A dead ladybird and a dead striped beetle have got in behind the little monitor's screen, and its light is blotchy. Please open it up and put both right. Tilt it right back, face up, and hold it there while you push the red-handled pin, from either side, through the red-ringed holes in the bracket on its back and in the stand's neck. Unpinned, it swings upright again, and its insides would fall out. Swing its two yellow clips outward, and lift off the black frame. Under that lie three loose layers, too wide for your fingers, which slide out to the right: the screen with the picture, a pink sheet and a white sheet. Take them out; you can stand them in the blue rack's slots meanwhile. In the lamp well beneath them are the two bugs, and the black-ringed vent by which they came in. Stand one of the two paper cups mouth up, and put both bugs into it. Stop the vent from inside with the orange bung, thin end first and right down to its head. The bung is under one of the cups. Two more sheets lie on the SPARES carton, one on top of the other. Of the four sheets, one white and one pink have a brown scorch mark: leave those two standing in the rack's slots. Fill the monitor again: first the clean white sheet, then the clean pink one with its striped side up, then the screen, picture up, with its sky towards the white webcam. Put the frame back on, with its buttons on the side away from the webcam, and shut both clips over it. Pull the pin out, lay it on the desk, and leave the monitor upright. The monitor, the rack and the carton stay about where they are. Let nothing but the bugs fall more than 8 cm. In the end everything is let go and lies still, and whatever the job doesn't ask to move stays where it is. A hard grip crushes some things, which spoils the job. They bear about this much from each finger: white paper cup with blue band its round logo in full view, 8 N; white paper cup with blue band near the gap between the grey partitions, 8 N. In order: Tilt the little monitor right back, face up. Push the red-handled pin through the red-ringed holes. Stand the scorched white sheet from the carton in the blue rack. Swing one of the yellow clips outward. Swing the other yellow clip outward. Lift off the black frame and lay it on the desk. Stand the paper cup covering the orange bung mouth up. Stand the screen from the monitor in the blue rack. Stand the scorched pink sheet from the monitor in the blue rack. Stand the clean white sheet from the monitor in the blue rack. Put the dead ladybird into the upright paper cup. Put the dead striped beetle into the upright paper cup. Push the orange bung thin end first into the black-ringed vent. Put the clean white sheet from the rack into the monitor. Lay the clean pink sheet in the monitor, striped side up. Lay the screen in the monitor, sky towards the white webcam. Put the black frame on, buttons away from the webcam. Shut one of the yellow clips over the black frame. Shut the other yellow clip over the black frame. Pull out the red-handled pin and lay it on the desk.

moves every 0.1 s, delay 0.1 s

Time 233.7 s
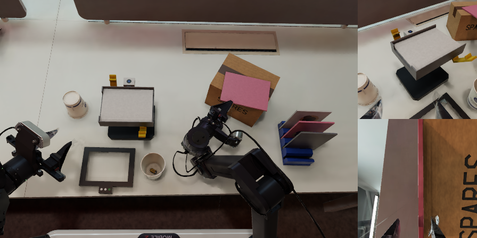C566 R552704357567499574499600502029 L439679319554537576582500442050

R496503517499499499491
R496502515499499499491
R497502509499499500494
R498503504
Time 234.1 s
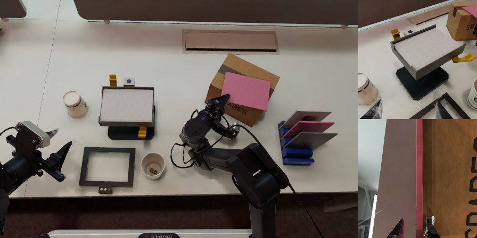C566 R551704362567499574499600502021 L439679319554537576582500442050

R499503502499500499479
R499501501500500499479
R499501501500500500492
R499500501500500500495
